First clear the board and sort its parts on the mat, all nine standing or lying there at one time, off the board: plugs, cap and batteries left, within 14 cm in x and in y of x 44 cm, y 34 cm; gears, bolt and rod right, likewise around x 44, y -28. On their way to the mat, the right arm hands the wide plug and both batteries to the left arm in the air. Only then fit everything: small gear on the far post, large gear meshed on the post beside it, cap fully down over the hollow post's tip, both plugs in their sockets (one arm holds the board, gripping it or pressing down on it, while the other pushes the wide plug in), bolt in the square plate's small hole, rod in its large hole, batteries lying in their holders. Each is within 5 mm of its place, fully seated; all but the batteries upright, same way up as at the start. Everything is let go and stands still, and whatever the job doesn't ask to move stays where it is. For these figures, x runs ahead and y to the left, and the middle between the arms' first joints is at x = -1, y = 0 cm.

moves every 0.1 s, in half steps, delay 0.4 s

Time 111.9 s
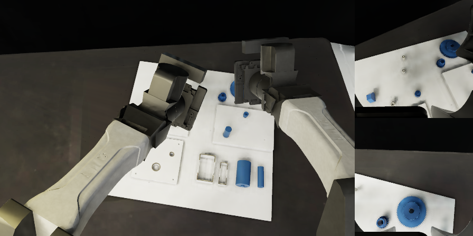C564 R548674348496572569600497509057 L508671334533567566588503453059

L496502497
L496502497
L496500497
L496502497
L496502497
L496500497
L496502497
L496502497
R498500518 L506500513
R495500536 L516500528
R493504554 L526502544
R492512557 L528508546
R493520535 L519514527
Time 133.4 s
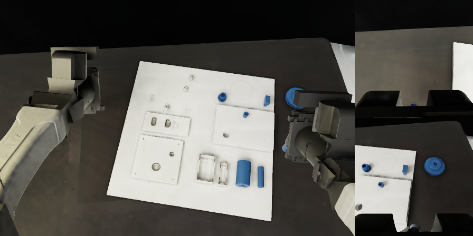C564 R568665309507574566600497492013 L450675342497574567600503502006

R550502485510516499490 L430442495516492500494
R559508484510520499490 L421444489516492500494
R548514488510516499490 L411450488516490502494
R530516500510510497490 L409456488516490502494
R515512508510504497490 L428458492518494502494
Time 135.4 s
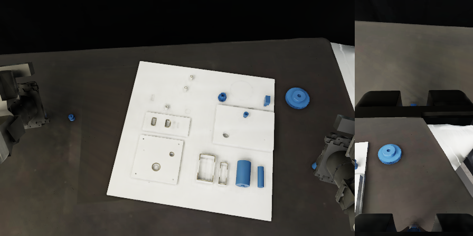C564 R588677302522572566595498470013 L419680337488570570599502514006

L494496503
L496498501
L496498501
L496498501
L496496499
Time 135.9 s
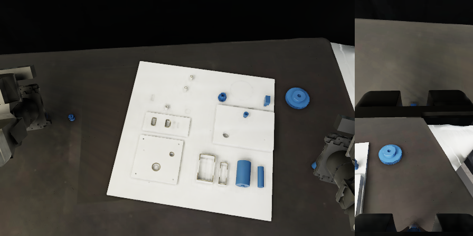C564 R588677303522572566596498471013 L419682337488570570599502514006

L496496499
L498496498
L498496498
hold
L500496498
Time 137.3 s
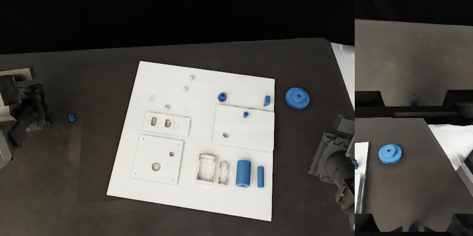C564 R588677303522572566596498471036 L418682337488569571599502515030

L500494502
R500480500 L500480502
R500462500 L500466502
R498430502 L500452502
R496404503 L500438502
R494402501506500497500 L499436508
R467418488510498497517 L499436510
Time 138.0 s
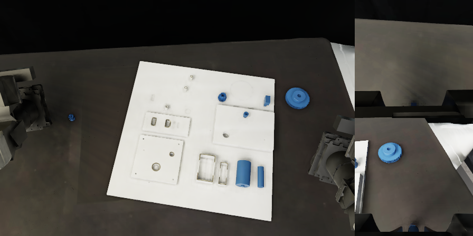C564 R587677302521574564596498471035 L418682336488569571599502515029

R439444470512496498517 L499444506
R426464462510496499509 L500454502
R419486455510498499500 L500464500
R424506453510502499500 L500470502
R424514453510504499500 L499474504
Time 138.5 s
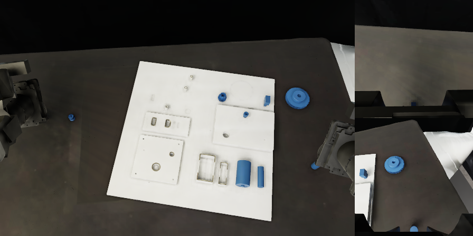C564 R586664303522571567596498472050 L418676337488569572599502515029

R425508460514506498500 L499476504
R430498468521508497500 L499474506
R433494473525508497500 L499474508
R435494475526508499500 L499476508
R434492479528510500500 L499482506
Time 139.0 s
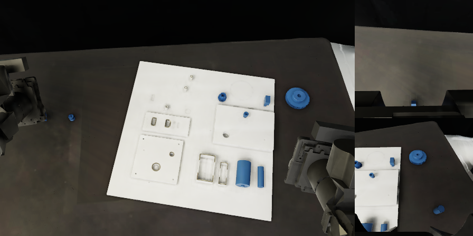C564 R567664294516568571598497481052 L418674336488570571599502515029

R434492481528510502500 L500492500
R461488491524512503500
R471488494524514505500 L500506498
R474486497524514505500 L500506498
R465490491524510505500 L500504500
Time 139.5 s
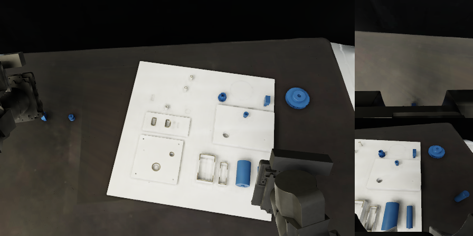C564 R550666287514562577599494487052 L418670337488568572599502515029

R465492491521508507500 L500504500
R476492495519510507500
R486490500517512506500
R492496503515510508500
R497506504511510508500
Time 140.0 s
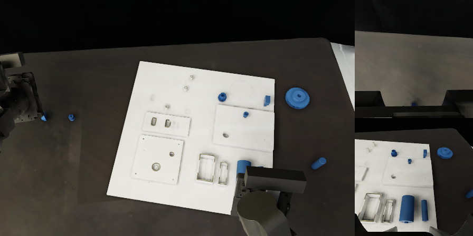C564 R542667284515557581599493486052 L418670337488569572599502515029

R497514504509508505500
R496516503509506505500
R492514503509504505500
R492510503509504507500
R491502505509504507500
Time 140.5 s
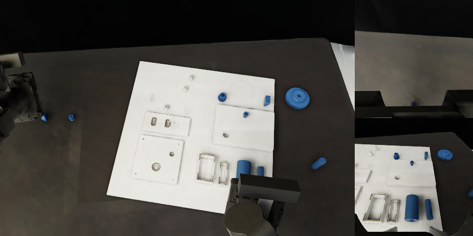C564 R540667283517554583598494484052 L418670337488569572599502515029

R493498505509504507500
R496498503509504507500
R496498503509502507500
R496500501509502505500
R496496501507502505500
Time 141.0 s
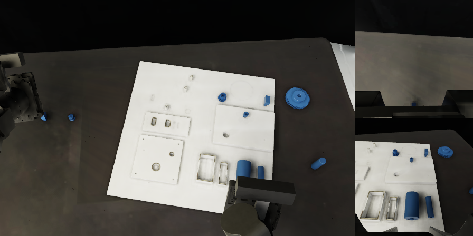C564 R540670283517553583598494483052 L418670337488569572599502515029

R496490503507502505500
R497490506505502505500
R500492502
R500496500
hold
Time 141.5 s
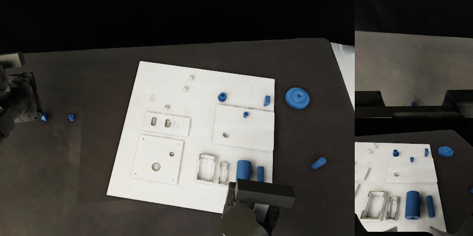C564 R540671283517552584598496482052 L418670337488569572599502515029

hold
R502504498
hold
hold
hold
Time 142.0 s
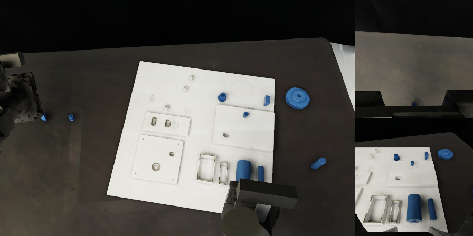C564 R539670284517550585598498482052 L418670337488569572599502515029

hold
R504500517
R506502533
R507502553
R503502567
R492492557502492502500
R481488552505490505500
R478492545507490505500
R481506536505492505500
R484512528504492503500
R487506520504494503500
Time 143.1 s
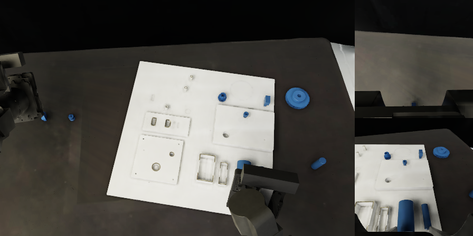C564 R544673289521552583597495478052 L418670337488569572599502515029

R492514513500494502500
R495522507
R497528504496496499500
R498530502496496499500
R498526502
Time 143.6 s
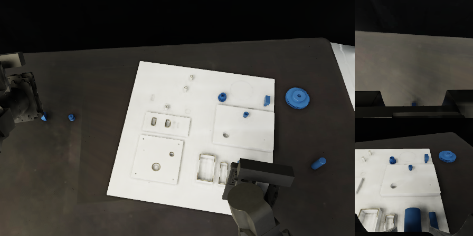C564 R541674294518549585598499480052 L418670337488569572599502515029

R496524501
R496522501
R496518501
R496514501
R496510503
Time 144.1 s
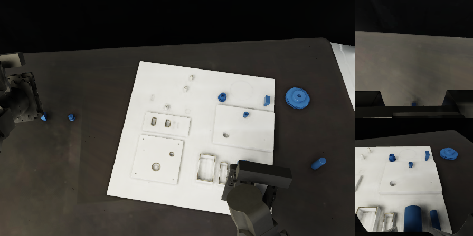C564 R541678294518550585598498480052 L418670337488569572599502515029

R496510501
R496512501496496497500
R496512501496496497500
R496510499496496497500
R496504499
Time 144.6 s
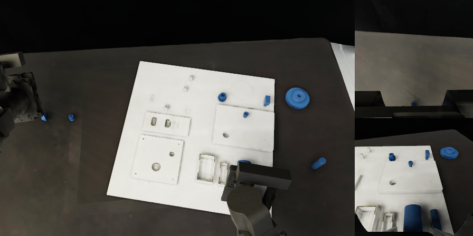C564 R541678294518549585598499480052 L418670337488569572599502515029

hold
hold
hold
hold
R500500502500500500471
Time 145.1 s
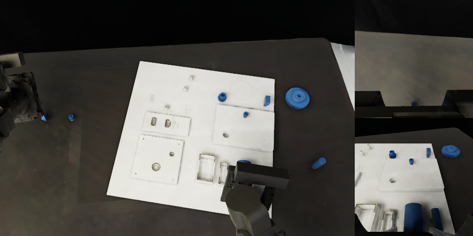C564 R541680294517550585598498482052 L418670337488569572599502515029

R500500502500500500471
R500500502500500500483
R500498500500500500495
R500498500500500500495
R500500500500500500494
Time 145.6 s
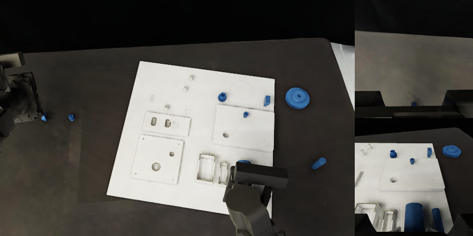C564 R541680294517550585598498482035 L418670337488569572599502515029

R500478500500500502504 L502482498500502500500
R500456500 L506462497500504500500
R494428501500492500500 L524454485502518498500
R487402504502486502500 L542448471504530499500
R487416504500486500500 L544448470504532499500
R482440496496474497500 L556448457506540499523
R475466489493462493500 L569452453508548497523
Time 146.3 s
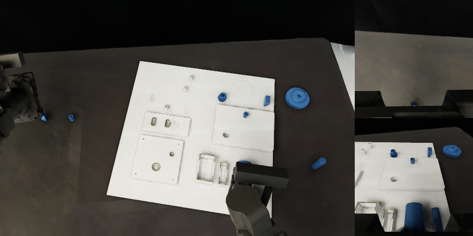C564 R541677293515551585599498483029 L419670337489569572599502514029

R468478486493452493500 L580462442506556497513
R457472492497446496500 L584460445509558495500
R450470495500442498500 L586456449513560496500
R446468499502440500500 L590456445513562496500
R444466499504440503500 L594456444513564496500
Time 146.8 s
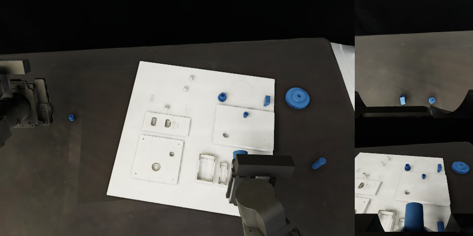C564 R536666294501550587600498500029 L427667330507568573600498492053

R441462500506438503500 L597458442513564496500
R441462500506438503500 L597462438511564495500
R441466500504438501500 L596468432508564497500
R442474498502438500500 L594470430508564497500
R444478495500438500500 L593472426506564497500
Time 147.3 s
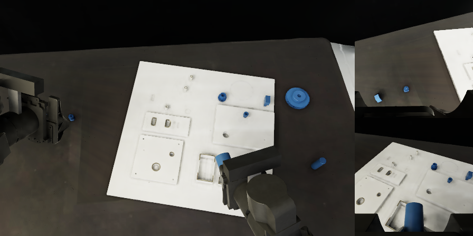C564 R529665293475552581595498530029 L438663322530563571593496464053

R447482491500438500500 L591472423507562495500
R447482489500440500500 L589472421507562495500
R447484487500438500500 L590472419507562495500
R449484487500440500500 L590472419507562495500
R453484488500440500500 L588470419507562495500
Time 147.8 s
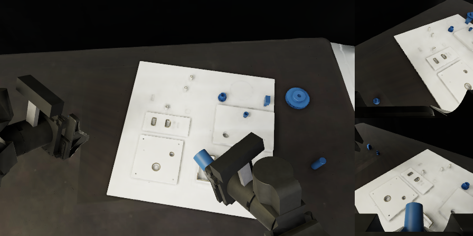C564 R517661294444550566576498565029 L454660313558558558572497431053

R453484486500440500500 L585466421509562493500
R456484484498440500500 L581462426509560493500
R460486483498444500500 L575458435511556493500
R472488480498456500500 L559458451511544495500
R477492479496462499500 L551466454509538495500
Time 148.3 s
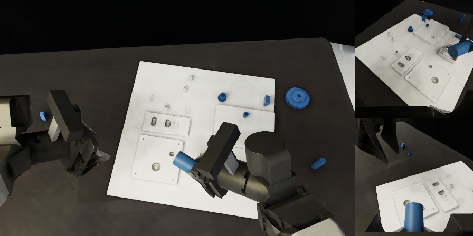C564 R508659293424550542548498588029 L468660300576555535544497410053

R479494479494466499500 L542474457504534497500
R480492483496470499500 L540478461503530496500
R482492483496474499500 L537480467503528496500
R484492482496478499500 L530484470500522498500
R484492486496478497500 L524484475500516498500
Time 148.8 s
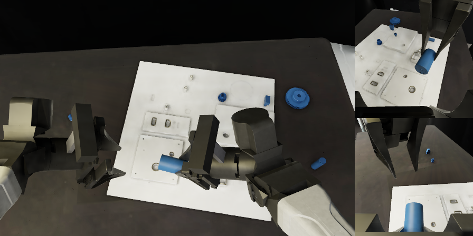C564 R501658293415549520522497598029 L477656292584551517519501402053

R482492485496476497500 L517484480500512498500
R480492485496474497500 L514482486500508500500
R476492481496472499500 L512484487500508500500
R481494479494476499500 L512484489500506500500
R487494478494484499500 L512484489500506500500
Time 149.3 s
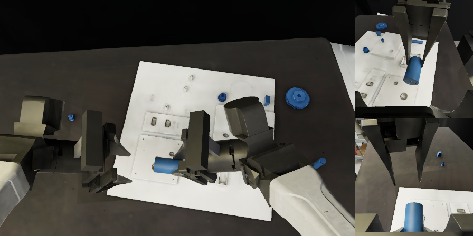C564 R499657293414550510509497600029 L481656289586550509509502400053

R492494481494490499500 L512488489
R494494483494494499500 L507490493
R494492487496496499500 L503492496
R493492489 L500494498
R493494491 L500496500
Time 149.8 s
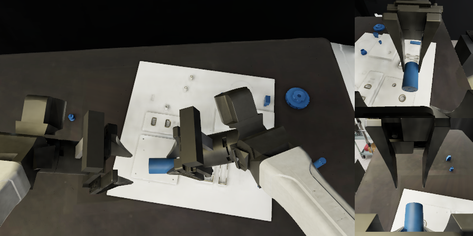C564 R497657292413550500498497600029 L482655288587550507507502400053

R497494496
hold
hold
hold
hold
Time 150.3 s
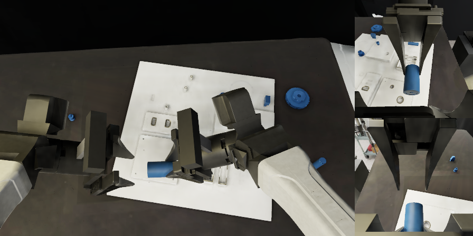C564 R496656290413550498496498600029 L482654287587550506506502400053

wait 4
L512498502
L524500503
L534502505
L537506507
L523508509
L517512510
L515514510
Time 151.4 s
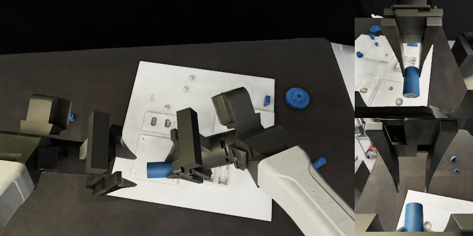C564 R496656290413550498496499600029 L485654287587549504504501400053

L517516510
L511516508
L507518509501496504500
L507520511501494504500
L509522509501494506500
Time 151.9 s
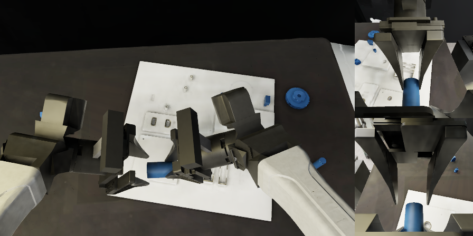C564 R496656290413550498496499600029 L491653287588547504503502400053

L513522508499496506500
L507520509499494506500
L498522512499494506500
L494522513501494508500
L492522511501494508500
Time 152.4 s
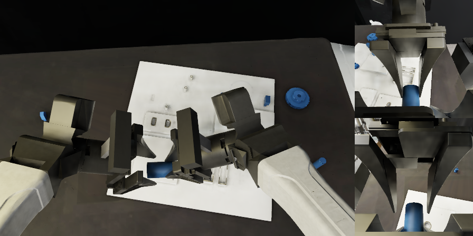C564 R496656290413550498496499600029 L494653287588546503503502400053

L492522511501494508500
L493522509499494508500
L493522507499494506500
L496518503497496504500
L498514502
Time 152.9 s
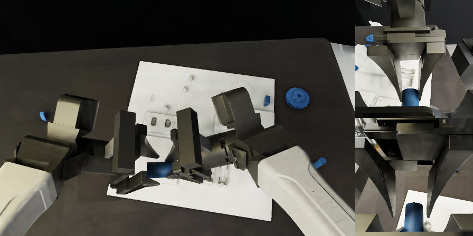C564 R496656290413550498496499600029 L495653288588547504503503400053

L500508502
L500506502
L500506500
L500506498
L500506498
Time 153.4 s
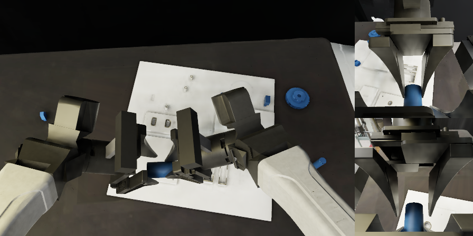C564 R496656290413550498496499600029 L494655289587549506505503400053

L500504498
hold
hold
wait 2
L500500498500500500469
L500500498500500500469
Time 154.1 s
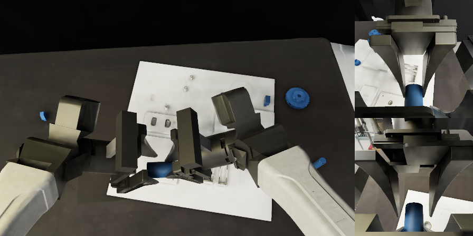C564 R496656290413550498496499600029 L494655289587549506506503400053

L500500498500500500483
L500500498500502500495
L500500498500502500494
L500500498500502500494
L500500498500500500504
hold
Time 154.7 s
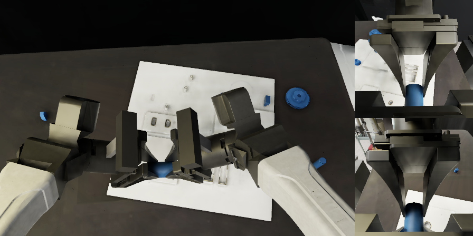C564 R496656290413550498496498600029 L494656289587549506506503400028

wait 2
R500500500500500500524
R500500500500500500524
R500502500500500500517
L502496500
L502494500
L502496502
L500496502
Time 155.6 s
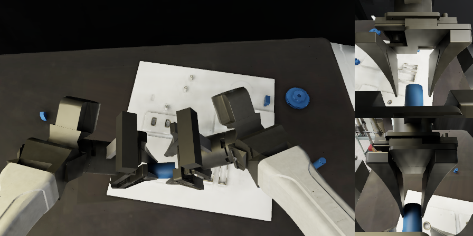C564 R496656291413550498496498600053 L494656288587549506506502400028

R520502499 L482496502
R540502499 L462496499
R559504496498506500500 L433498501500496500500
R575506494496514499500 L411500500498492500500
R573508486494516499500 L409498500498492498500
R558502477496520499500 L415500501499488496500
R541496477500524502500 L421504505499482496500
R535496482502528502500 L418508511499476494500
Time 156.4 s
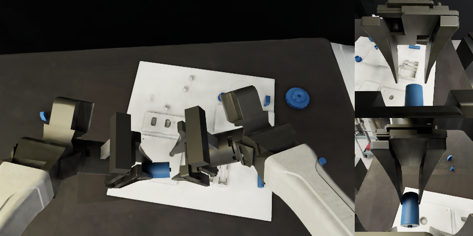C564 R503657293413550502500497600052 L487657290586551509508503400028

R527492498504524501500 L441504506499482494500
R529494510504530499500 L439498516505480495500
R531498512504534499500 L436494526509478495500
R536502505502540498500 L423498532509474495500
R531498510504532499500 L435492532508478497500
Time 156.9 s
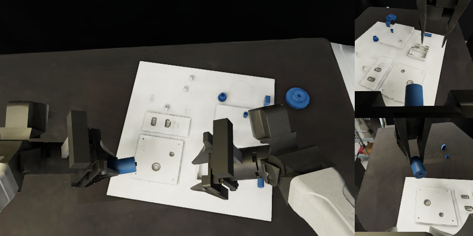C564 R510660288414550510512501599052 L470661292584552519522500403028

R530496514504534499500 L435494534508476497500
R532498514504536499500 L433500533506474497500
R539504507504540497500 L418508537506470497500
R533500508503532496500 L431506531504474497500
R533500510504534499483 L429512533504474499500
